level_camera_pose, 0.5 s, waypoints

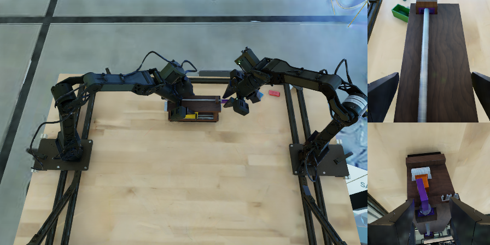R 160 897 505, -59 80 -9, -3 -13 -99, 39. L 28 915 503, 70 71 -1, -2 0 -100, 79. Camera 1023, 0 91 42, 100 0 0
R540724376441580491497487401039 L507729376570571499498500400079

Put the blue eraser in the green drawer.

R543722377443582492498489401040 L504725376570572499498501400080
